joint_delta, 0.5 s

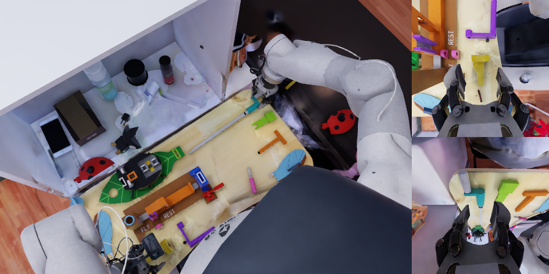R joints -22 -41 -23 -51 104 53 12, 424 -387 41, -4 23 -97, -100 -3 3, 47. L joints 13 -92 103 -97 -3 20 56, 192 180 47, 0 -64 -77, -100 -1 0, 71. Camera 131 39 1150, 25 -17 -95, -57 -82 0

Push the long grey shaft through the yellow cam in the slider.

R500500499500501500500501 L530487480536486491479501
